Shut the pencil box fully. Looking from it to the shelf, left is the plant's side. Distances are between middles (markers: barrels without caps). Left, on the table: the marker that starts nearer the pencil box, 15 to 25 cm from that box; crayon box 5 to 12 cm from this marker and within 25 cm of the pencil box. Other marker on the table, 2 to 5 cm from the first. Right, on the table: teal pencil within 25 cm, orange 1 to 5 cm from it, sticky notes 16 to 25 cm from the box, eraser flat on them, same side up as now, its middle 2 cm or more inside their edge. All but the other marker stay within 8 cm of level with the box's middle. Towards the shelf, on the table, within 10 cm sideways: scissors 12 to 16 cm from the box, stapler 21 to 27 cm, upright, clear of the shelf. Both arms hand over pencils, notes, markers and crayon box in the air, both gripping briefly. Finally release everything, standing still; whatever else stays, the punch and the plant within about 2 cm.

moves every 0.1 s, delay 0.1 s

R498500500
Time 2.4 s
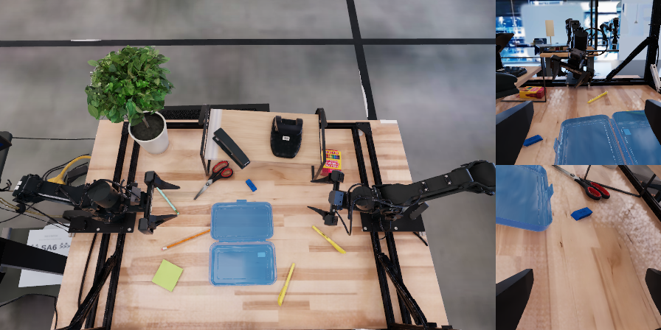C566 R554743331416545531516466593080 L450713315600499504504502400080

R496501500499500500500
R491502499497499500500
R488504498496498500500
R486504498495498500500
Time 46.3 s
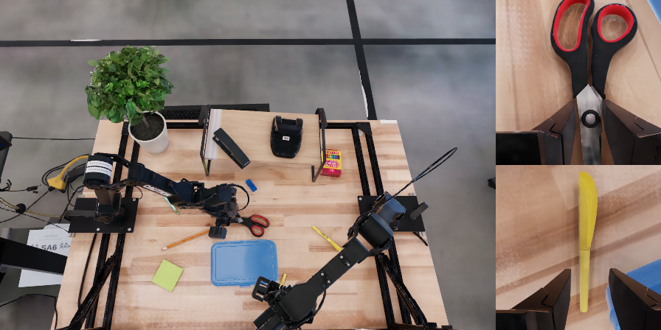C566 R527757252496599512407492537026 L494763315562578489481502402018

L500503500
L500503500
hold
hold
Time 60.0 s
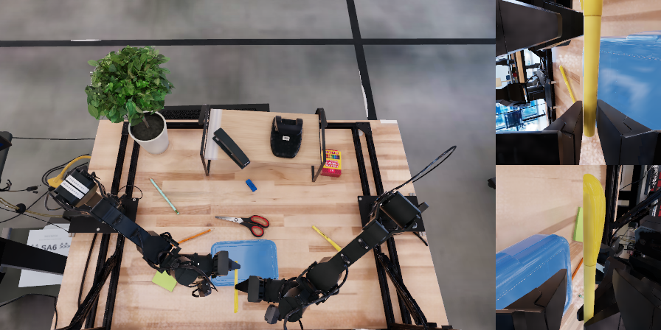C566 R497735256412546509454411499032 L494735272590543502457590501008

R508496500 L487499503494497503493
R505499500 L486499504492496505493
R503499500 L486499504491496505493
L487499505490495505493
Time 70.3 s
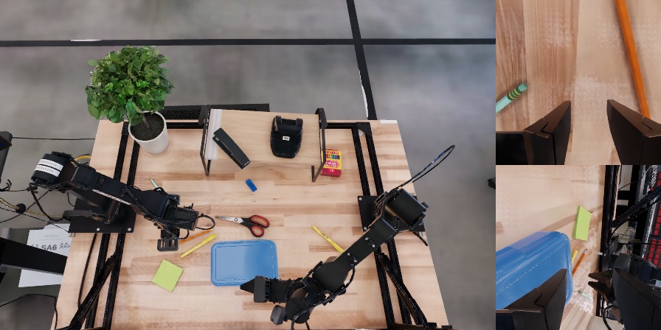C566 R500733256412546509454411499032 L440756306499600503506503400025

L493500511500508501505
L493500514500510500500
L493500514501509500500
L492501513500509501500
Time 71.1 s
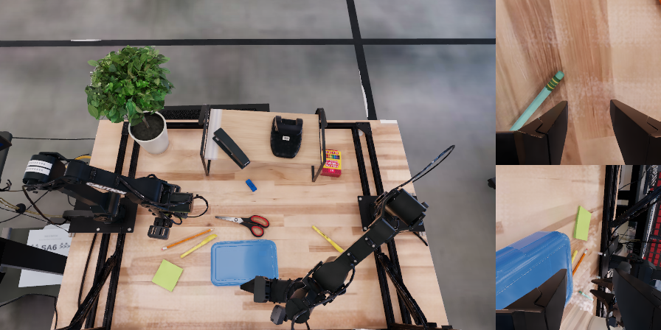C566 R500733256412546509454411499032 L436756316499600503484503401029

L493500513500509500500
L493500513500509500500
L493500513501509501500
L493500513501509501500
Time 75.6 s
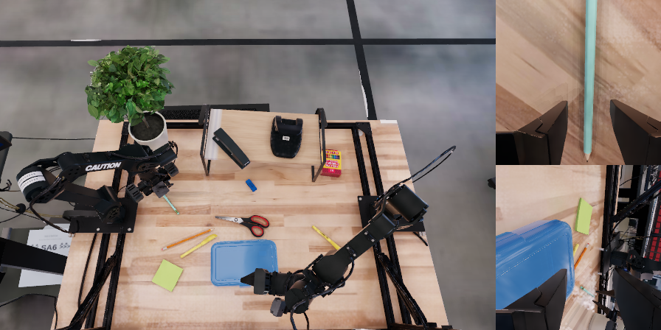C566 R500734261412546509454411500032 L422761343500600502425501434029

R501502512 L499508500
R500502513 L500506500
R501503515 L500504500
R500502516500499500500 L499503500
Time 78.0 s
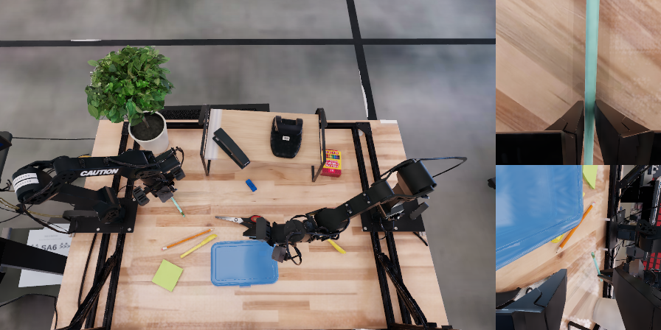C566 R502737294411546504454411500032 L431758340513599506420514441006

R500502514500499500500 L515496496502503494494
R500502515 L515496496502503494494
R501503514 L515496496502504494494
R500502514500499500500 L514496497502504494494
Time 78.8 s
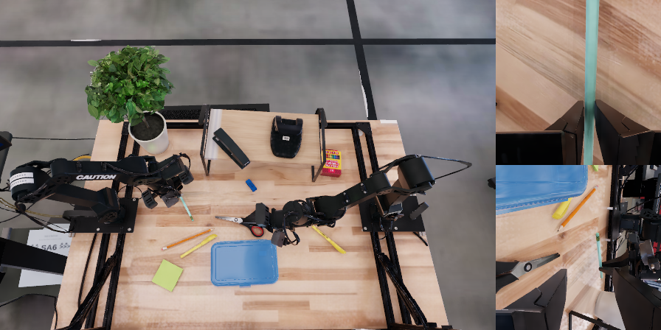C566 R502739305411546502454411500032 L442755337530595509419530450006

R500502508 L514496497502503494494
R500501505 L514497496502504494494
R500501502 L515496497503504494494
L515496496503504494494
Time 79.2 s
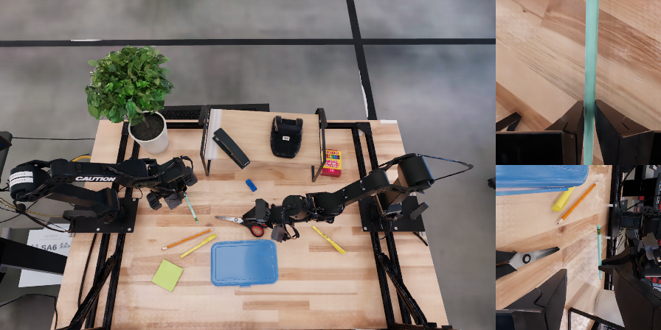C566 R501739308411546501454411499032 L447754335538592511419538455006

L515496496502503494494
L514497496502503495494
L515496496502503494494
L515496497502504494494
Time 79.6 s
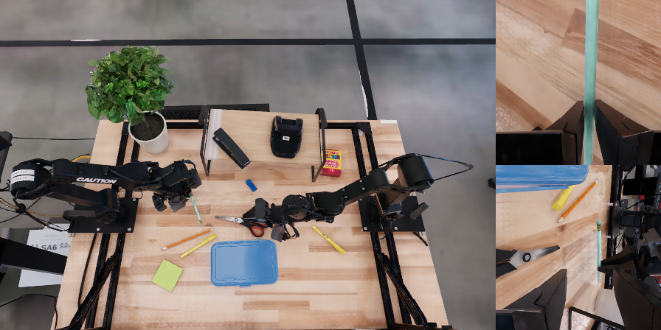C566 R501739308411546502454411499032 L453752334545588511421546460006

L514497497502504494494
L514496497502503494494
L514496496502503494494
L515496495502504494494
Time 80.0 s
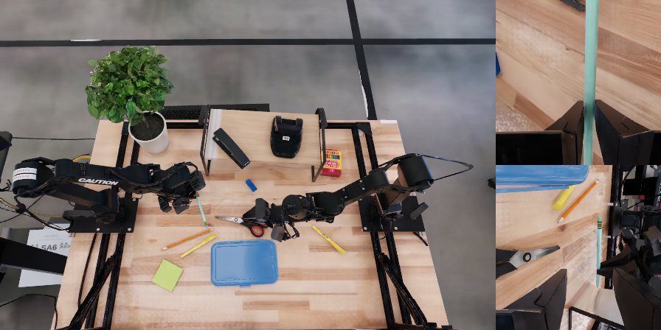C566 R501739308411546502454411499032 L459751332553584511423553465006

L515496496503503494494
L514496496502503495494
L514496497502503495494
L514496497502504494494
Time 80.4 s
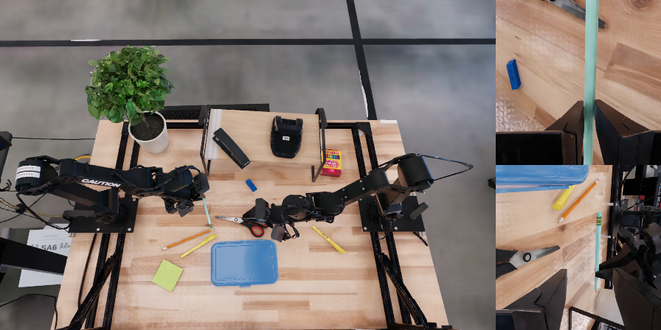C566 R501739308411546502454411499032 L464750331560580512426560470006

L516495496503504493494
L515496496503504494494
L515496496502504494494
L514495496502504494494
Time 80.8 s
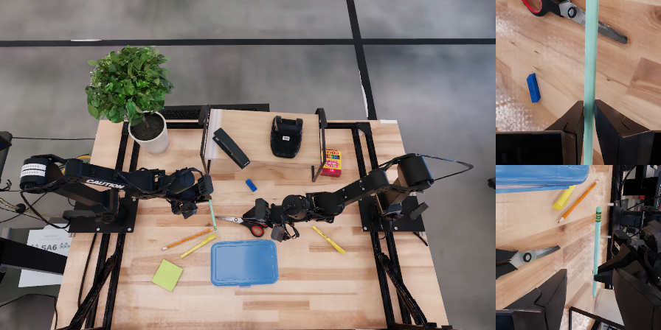C566 R501739308411546502454411499032 L470748329567574511430567476006

L514495496502503494494
L514496496502503494494
L514496496502503494494
L514496496503504495494
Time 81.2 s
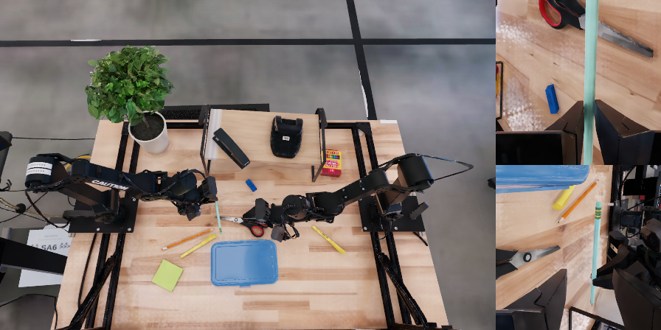C566 R501739308411546502454411499032 L476747328573568509434573481006

L514496496502504495494
L514495497502503494494
L515495496502503494494
L514496495502504494494
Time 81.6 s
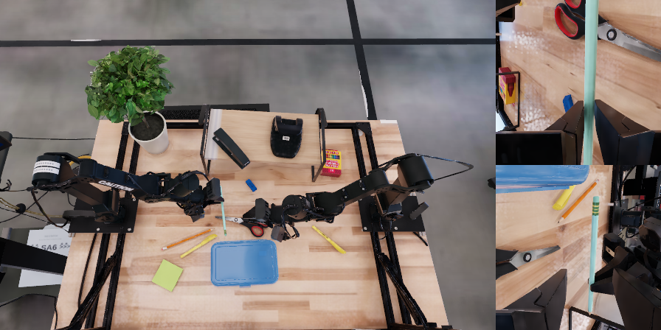C566 R501739308411546502454411499032 L481746326578562508439578486006

L513496496502504494494
L511496497502503495494
L510497497502502496494
L510496497501502496494
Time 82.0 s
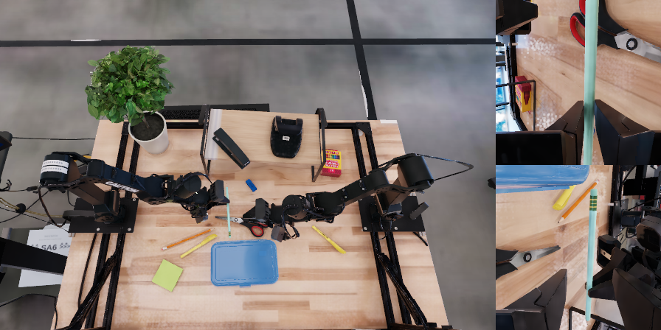C566 R501740308411546502454411499032 L486745325583556506444583491006

L509496498501502496494
L508497498501502497494
L506498498501502498494
L506498499501501498494
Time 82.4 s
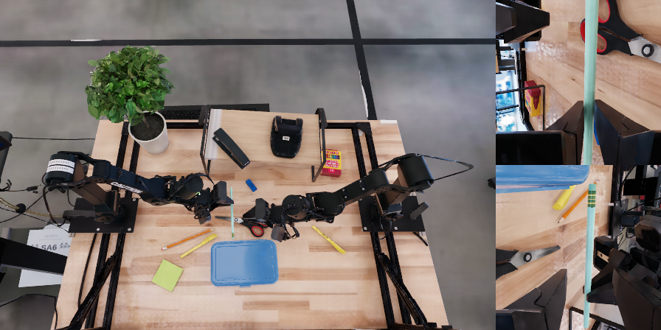C566 R501740308411546502454411499032 L489744324585553504448585494006

L506498498501501498494
L506497498501501497494
L505497498501502497494
L504499499
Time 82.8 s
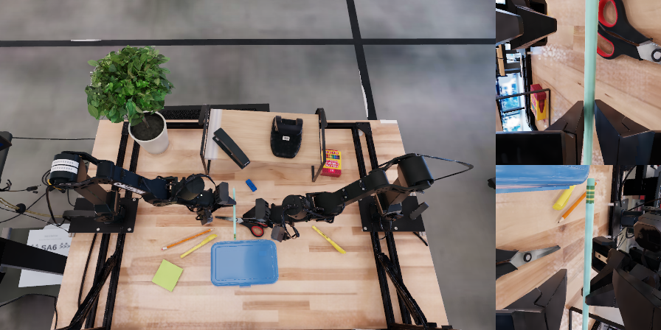C566 R501740308411546502454411499032 L491743323587550503450587495006

L504499499501501499494
L505498499501501498494
L504498499
L505498499500501498494
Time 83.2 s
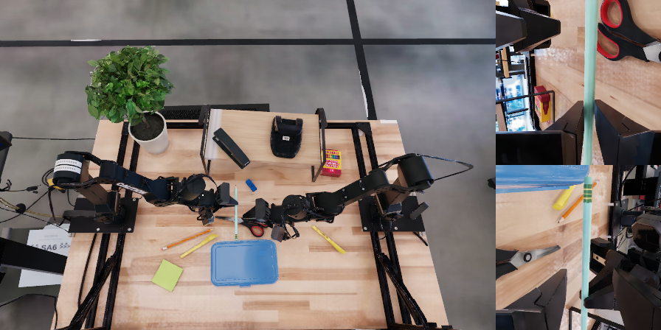C566 R501740308411546502454411499032 L492743323588548503452588497006

L503498500
L503498498501501498494
L504499499
L505498499501501498494
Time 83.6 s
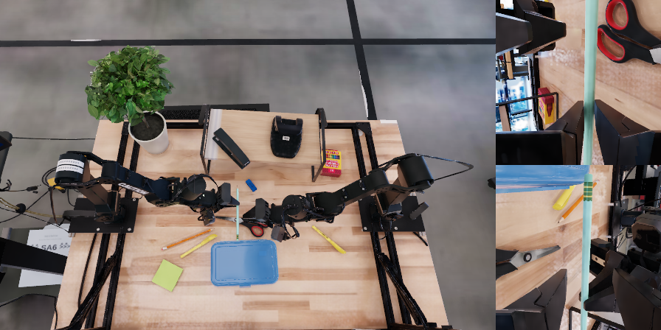C566 R501740308411546502454411499032 L494742322588547502453588498006

L504498499
L503498500
L502499499500501499494
hold
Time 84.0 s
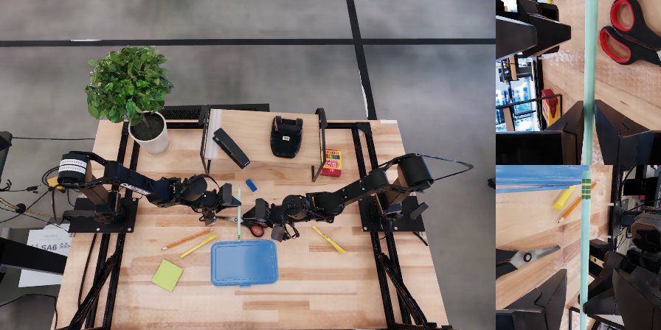C566 R501740308411546502454411499032 L495742322589545502455589499006

hold
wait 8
R499501500
R498502499499500501500
R496503499
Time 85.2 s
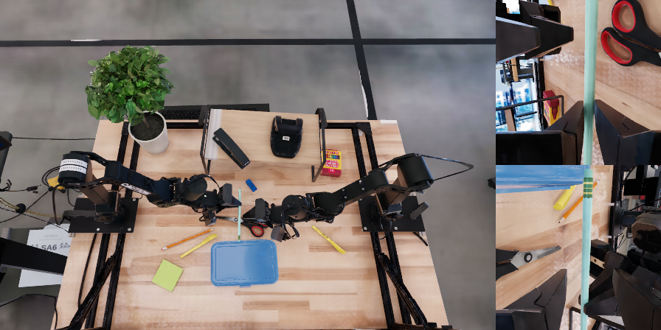C566 R501740308411546502454411499032 L495742322589545501455589499006

R495503499
R495503499
R497503499499500500500
R496501500
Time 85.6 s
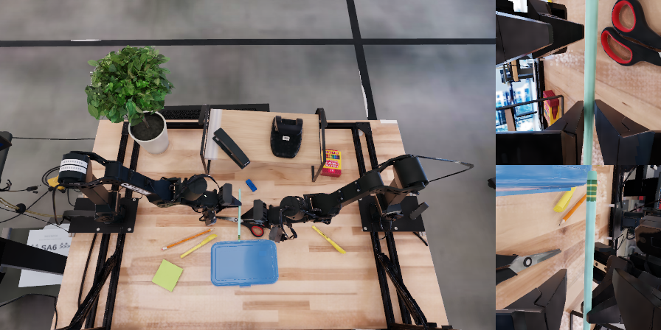C566 R500741308411545501455411500032 L495742322589545501455589499006

R496501500
R496502499
R496502500
R496501500
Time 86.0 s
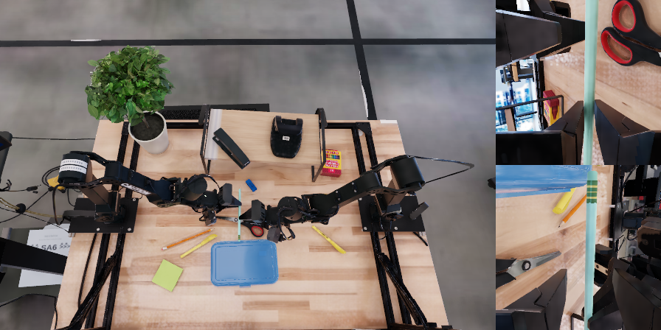C566 R498742307411545501455411500032 L495742322589545501455589499006

R497501499
R496501499
R497502500
R496502500
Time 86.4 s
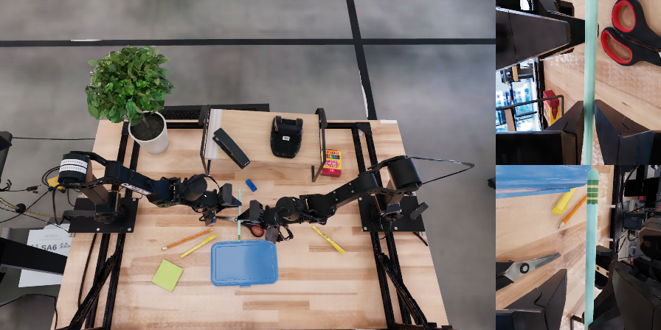C566 R497743307411545501455411500032 L495742322589545501455589499006

R496501500
R497500500
R497500500
R497501500
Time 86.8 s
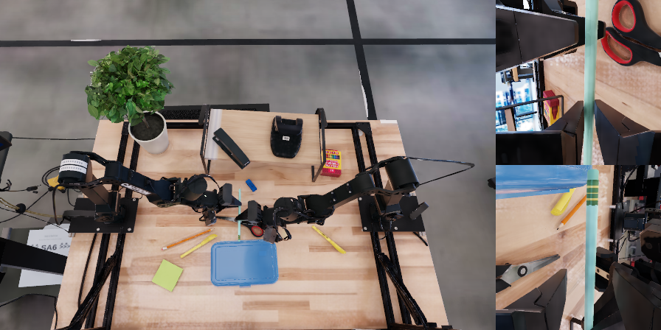C566 R496743307411545501455411500032 L495742322589545501455589499006

R498501500
hold
R500500500500500501469
R500499500500500501469
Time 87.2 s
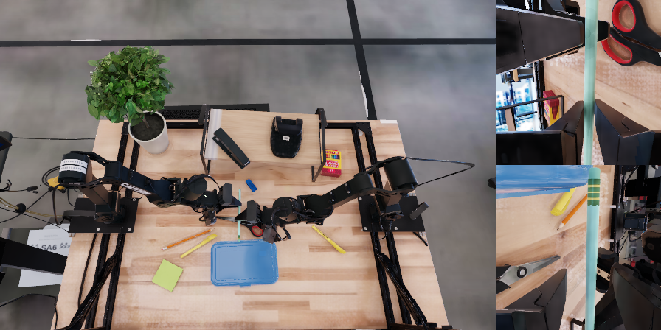C566 R495744307411545501455411501026 L495742322589545501455589499006

R500500500500500500481
R500500500500500500495
R500501499500500500495
R500500500500500500495
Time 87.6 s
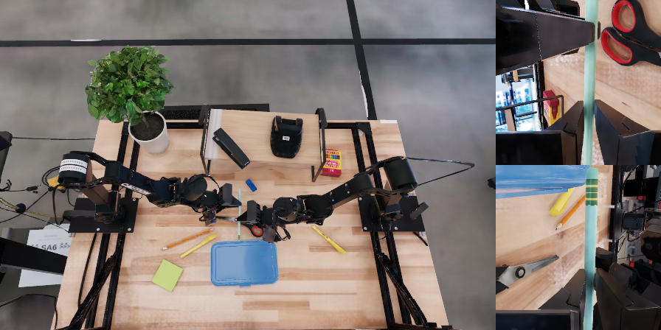C566 R495743307411545501455411501006 L495742322589545501455589499006

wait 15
L500499500500500500524
L500500500500500500524
L500500500500500500519
hold
hold
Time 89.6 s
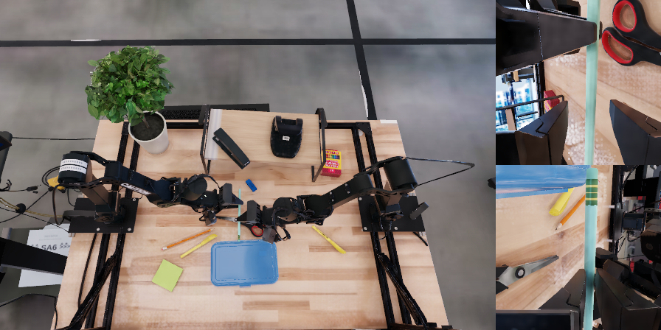C566 R495743307411545501455411501006 L495742322590545501455590499029

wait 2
L498500500
L497498500
R502500500 L493497500
R504501501 L490495500
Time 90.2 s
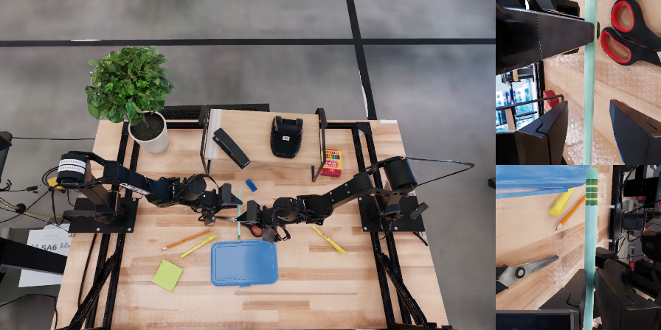C566 R495743307411545501455411501006 L494741322589545501455589499029

R509501499 L487495500
R511500498499501500495 L487495499498499501500
R513500496499501499495 L488499497494497504500
R513501495498502498495 L489502496491496506500
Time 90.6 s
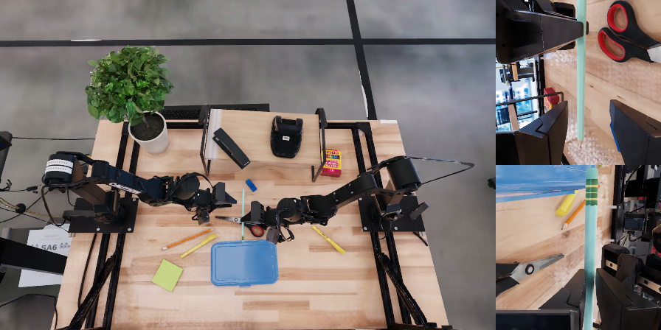C566 R499744307411545501455411501006 L489739322589546501454589498029

R513501494498503498495 L488503494488495507500
R513502493498504497495 L488504493487494508500
R513501493497504497495 L489505493486492508500
R513502493497504497495 L489505493486492509500
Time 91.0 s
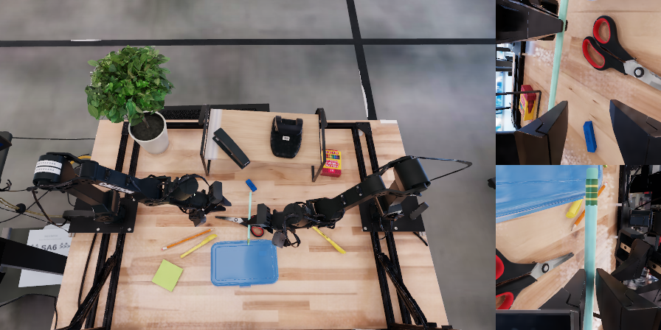C566 R504744304412548504452412505006 L485741319584555499446582480029

R513502493497504497495 L488505493487491509500
R513501493497505497495 L488504493488491509500
R512501492497505497495 L488505493488491509500
R512502493496506497495 L489505493488491509500
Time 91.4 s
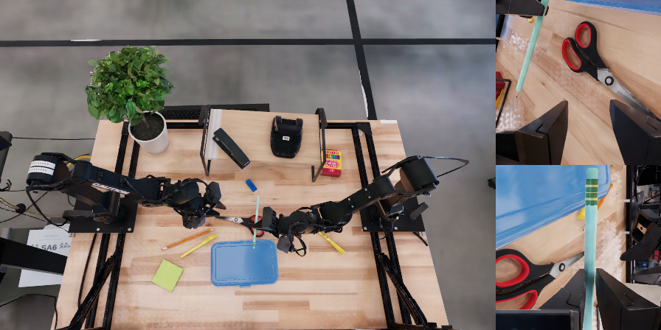C566 R509744301415552507449415513006 L480743316575566499440567457029

R512501492496505497495 L489505493488490509500
R512501491496505496495 L489504493488489509500
R512502491496506496495 L489504493489489508500
R511501492496506496495 L488505493489489509500
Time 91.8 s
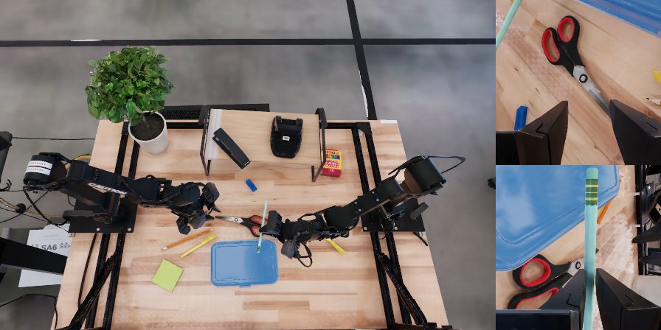C566 R514745298418556510446418520006 L476745314568574497440553440029

R511501491496506496495 L489504493490488509500
R511501491496506496495 L488505493490488510500
R512502491496506496495 L488505492491488509500
R511501491496506496495 L489504494492487509500
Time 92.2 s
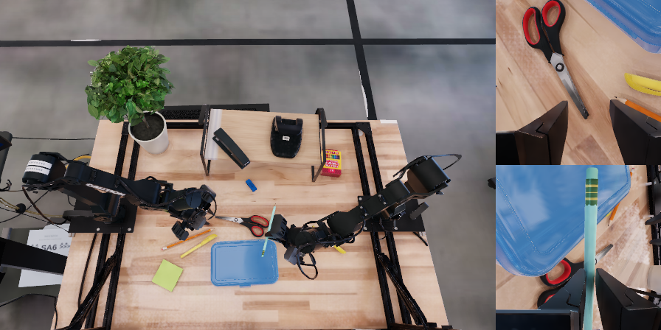C566 R518746295422561514444422528006 L471746311558581497445537425029

R511501491496506496495 L488505493492487509500
R511501491496507496495 L488505494492487509500
R511501491496507496495 L488506493492487509500
R511501491496506496495 L489505493493486510500
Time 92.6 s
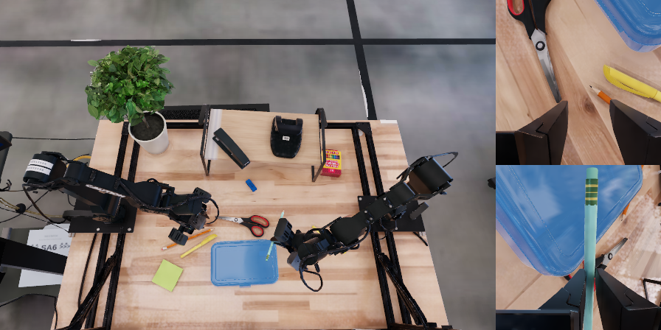C566 R523746291428567518442428539006 L466749308547588497458519411029

R511502491496506496495 L489505493494486510500
R511502490496506496495 L488505493494486509500
R511503491496507496495 L488505493495486509500
R511502491495507496495 L488505493495485509500
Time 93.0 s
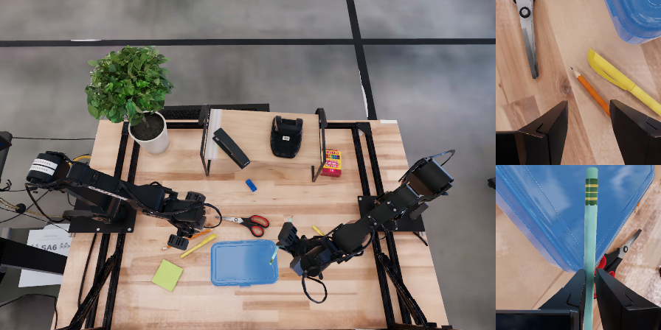C566 R527747288433571520442433546006 L462750305537593498472509404029

R511502490495507496495 L488504493495485509500
R511503490496507495495 L488504493496485509500
R511503490496507495495 L489505493497485509500
R511502490495507495495 L489505494497484509500
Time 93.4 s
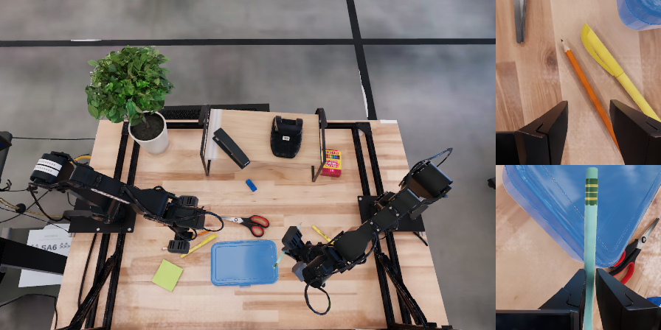C566 R531748284439577522443439556006 L457752302525597499492501400029

R511503490495507495495 L489504493498484509500
R510504490495507495495 L488505493498484509500
R511504490495507495495 L488505493499484509500
R510503490495508495495 L488505493499484509500
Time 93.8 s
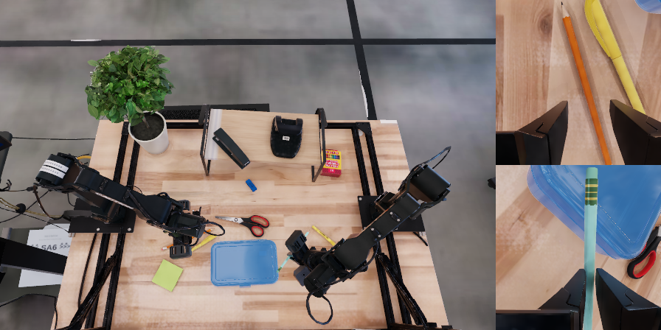C566 R535749280447582522445447565006 L453754300513599500514499401029

R510504490495509495495 L488504493500485509500
R510504490494509494495 L490504493500486508500
R510505490494509494495 L493503496500490505500
R510506489493510493495 L496502498500494503500
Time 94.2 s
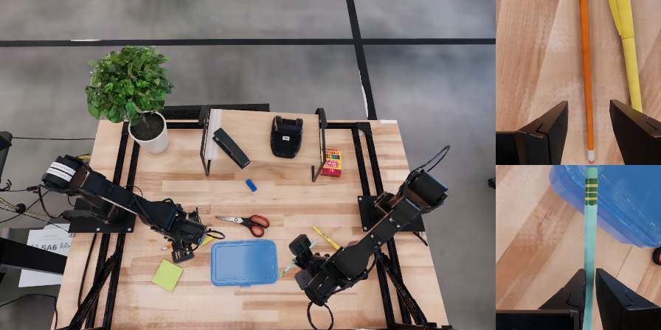C566 R540751276456587522450456575006 L448756297501600502534501406029

R510506490494510493495 L498501498500496502500
R509506490493510493495
R509506489493510493495
R508507489493511493495
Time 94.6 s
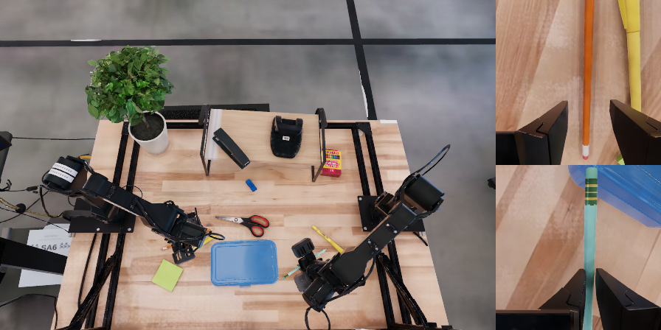C566 R543754272468593519458468585006 L447756296499600502539502408029

R508508490493512492495
R505505494495507495495
R504504494495507495495
R505506493495509494495
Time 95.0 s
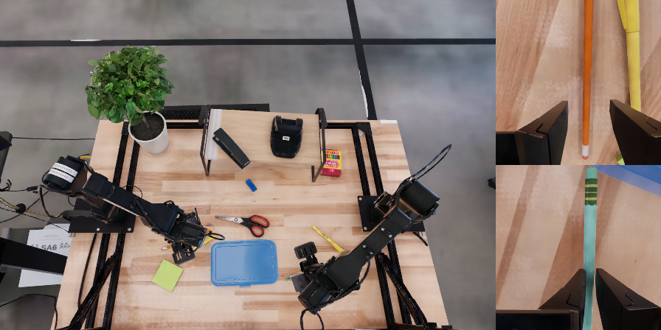C566 R546756269478596515467479592006 L447756296499600502538502408029

R504505492495508495495
R503505494495508495495
R503505495495508494495
R503505494494508494495
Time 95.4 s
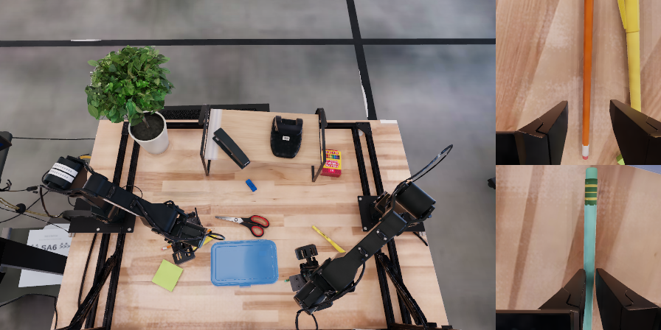C566 R547758267487599510476487596006 L447756296499600502538502408029

R502504495496506496495
R501504496497505497495
R501505496497505497495
R502506497497505497495
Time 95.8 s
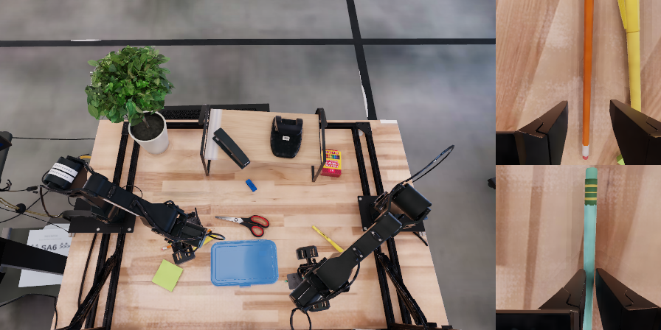C566 R548760265493600506484493599006 L447756296499600502539502408029

R501505498498504497495
R501504498498504498495
R501504498498503498495
R501503498498503498495
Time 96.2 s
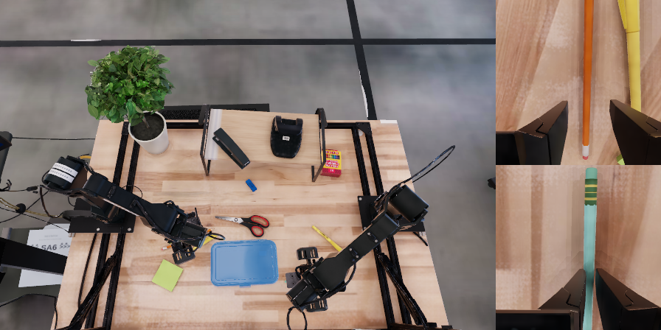C566 R549762264497600502490497599006 L447756296499600502539502408029

R501503498498503498495
R501502498498503498495
R500503499
R499503499
